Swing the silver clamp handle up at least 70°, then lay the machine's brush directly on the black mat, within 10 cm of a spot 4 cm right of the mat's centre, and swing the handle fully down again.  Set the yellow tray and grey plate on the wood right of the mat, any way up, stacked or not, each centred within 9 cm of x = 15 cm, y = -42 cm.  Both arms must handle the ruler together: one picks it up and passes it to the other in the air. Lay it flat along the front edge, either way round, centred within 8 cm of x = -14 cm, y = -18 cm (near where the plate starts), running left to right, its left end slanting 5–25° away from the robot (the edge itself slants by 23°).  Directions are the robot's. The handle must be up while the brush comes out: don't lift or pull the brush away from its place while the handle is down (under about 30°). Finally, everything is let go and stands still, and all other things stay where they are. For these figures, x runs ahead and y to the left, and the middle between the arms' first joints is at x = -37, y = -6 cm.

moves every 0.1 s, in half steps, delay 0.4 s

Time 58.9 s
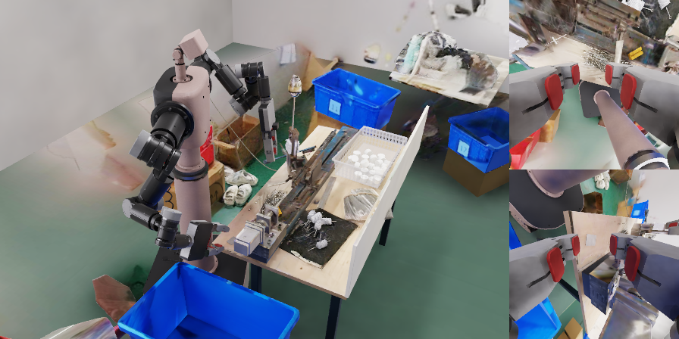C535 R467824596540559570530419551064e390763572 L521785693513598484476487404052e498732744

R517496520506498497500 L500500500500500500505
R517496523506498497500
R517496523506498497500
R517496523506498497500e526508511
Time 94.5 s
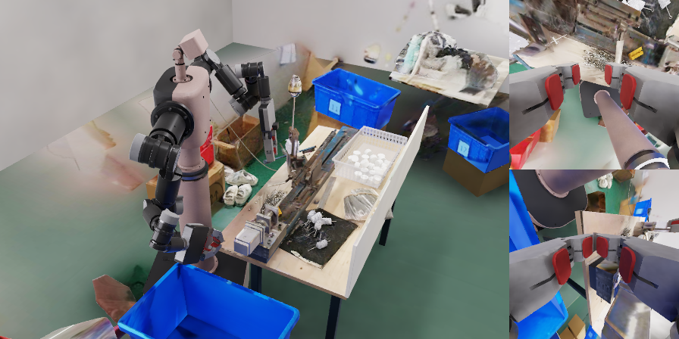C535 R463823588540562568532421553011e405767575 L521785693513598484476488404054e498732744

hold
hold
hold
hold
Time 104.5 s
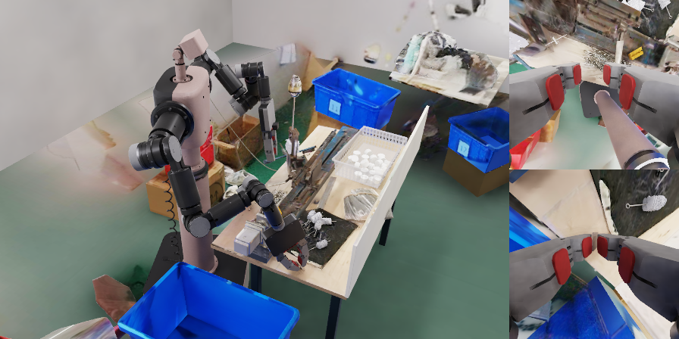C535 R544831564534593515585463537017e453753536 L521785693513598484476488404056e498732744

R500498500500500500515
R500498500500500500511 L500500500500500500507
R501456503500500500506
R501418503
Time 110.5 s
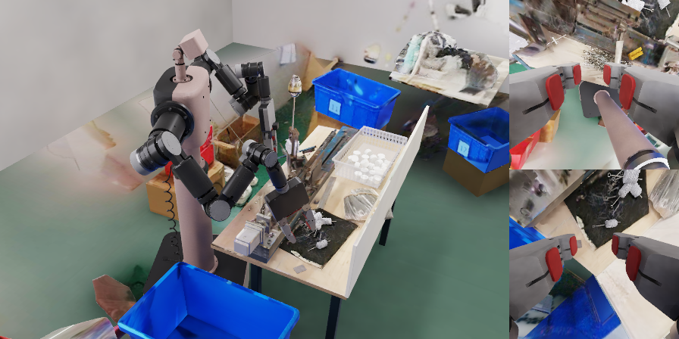C535 R546797582531593518587464535073e472738547 L521785693513598484476487404056e498732744

R468428637502494505500e523440607
R470440604498492504500e511448585 L500500500500500500506
R478462563e504466552
R491484525e501488519
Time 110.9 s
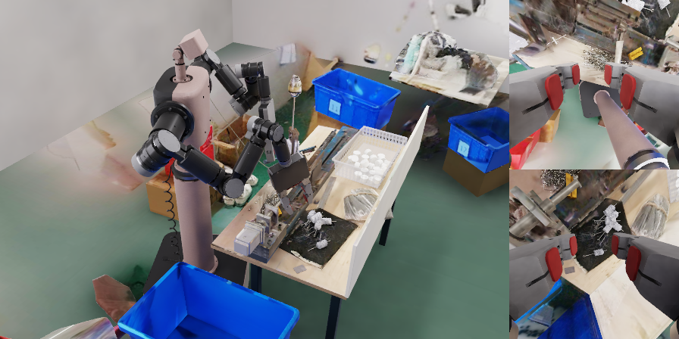C535 R543784615524594524588469535073e481730568 L521785693513598484476487404050e498732744

R498498504
hold
L500500500500500500506
hold
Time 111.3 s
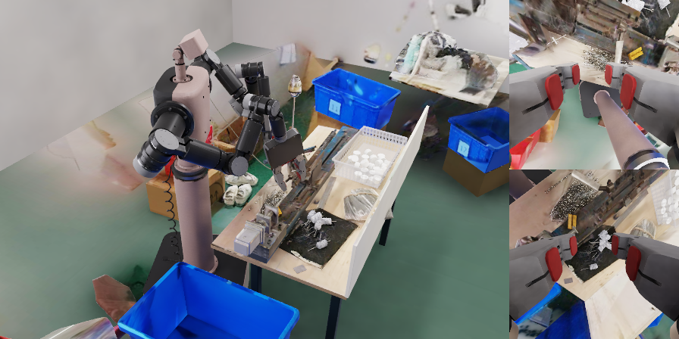C535 R539776630522595524588470538073e483722581 L521785693513598484476487404052e498732744

L500500500500500500505
hold
hold
hold
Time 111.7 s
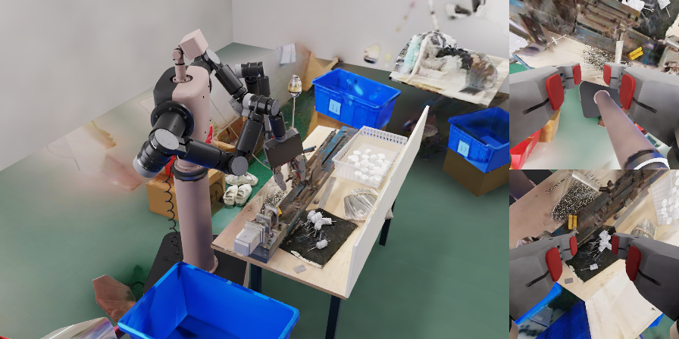C535 R539776630522595524588470538073e483722582 L521785693513598484476487404056e498732744

hold
L500500500500500500506
hold
hold
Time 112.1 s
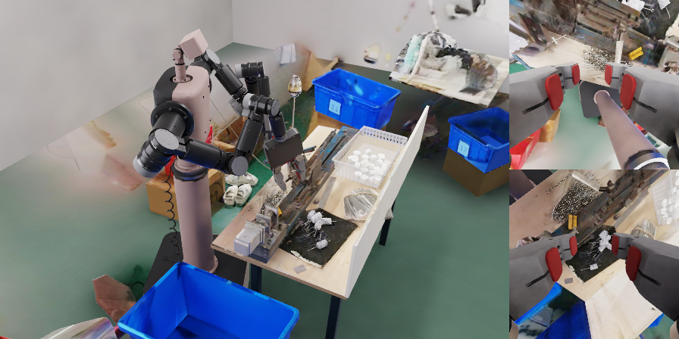C535 R539776630522595524588470538073e483722582 L521785693513598484476487404049e498732744

hold
R494516515498498504500e500500504
R476560546494496511500e499502511 L500500500500500500506
R450610569491496518500e495508518
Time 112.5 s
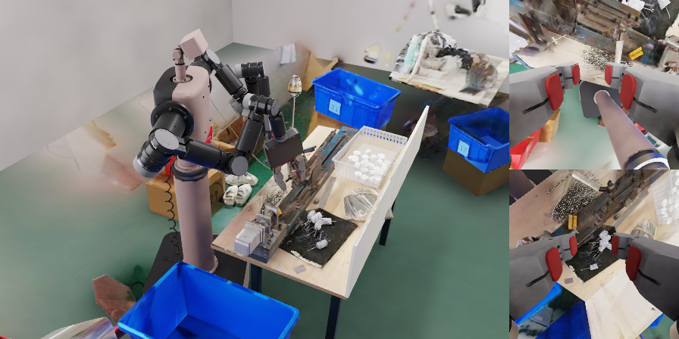C535 R539776630522595524588470538073e483722582 L521785693513598484476487404055e498732744

R432638568486500522500e494510524
R436632548487502520500e494506524
R458588523491502513500e496504516
R482538504495502504500e497504505 L500500500500500500506
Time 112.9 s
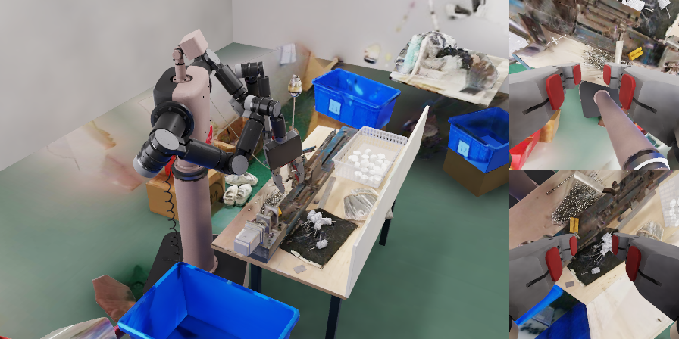C535 R535788637515597520589477540073e483723583 L521785693513598484476487404055e498732744

R497506501
hold
hold
hold
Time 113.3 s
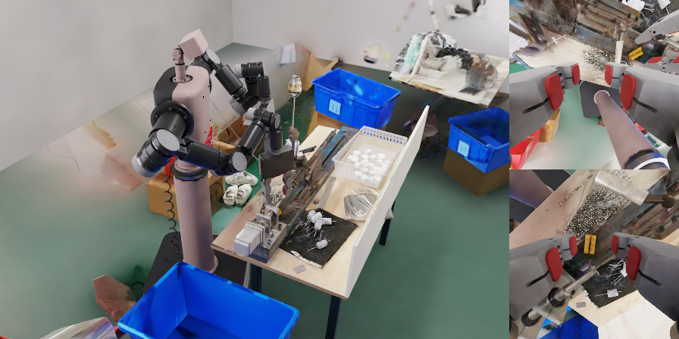C535 R524807644505599514591490540073e482724587 L521785693513598484476487404049e498732744

L500500500500500500506
hold
L500500500500500500505
hold
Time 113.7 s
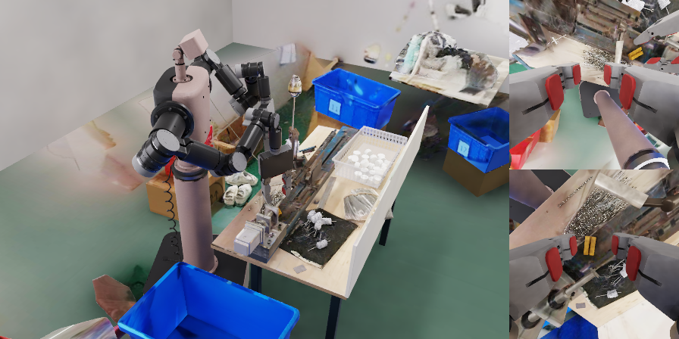C535 R525807645505599514591489540073e482724587 L521785693513598484476487404055e498732744

hold
hold
hold
L500500500500500500505
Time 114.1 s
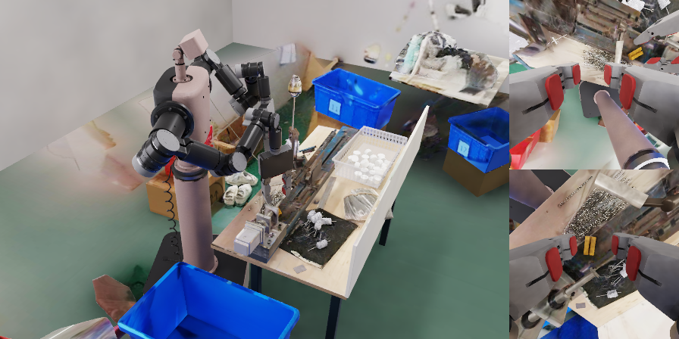C535 R525807645505599514591489540073e482724587 L521785693513598484476487404053e498732744

hold
hold
hold
hold
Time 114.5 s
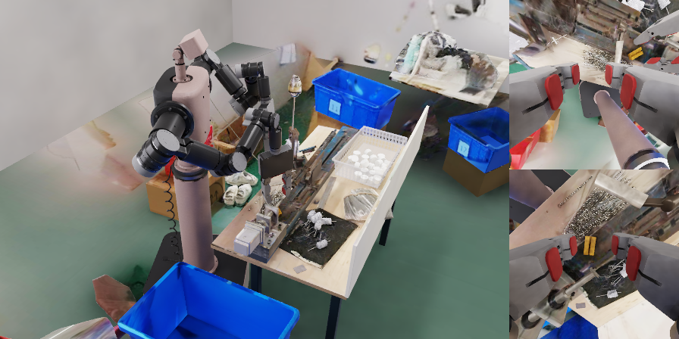C535 R525807645505599514591489540073e482724587 L521785693513598484476487404050e498732744

L500500500500500500507
hold
hold
hold
